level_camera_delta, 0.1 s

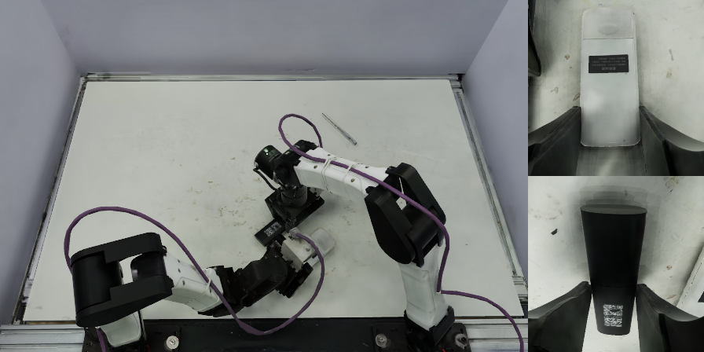R 48 924 431, 9 99 9, 65 1 -76, 40. L 70 924 321, 66 48 58, 65 3 -76, 54. Camera 947, 0 86 51, 100 0 0

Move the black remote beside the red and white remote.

R498500498500500501475 L482523492495501511467
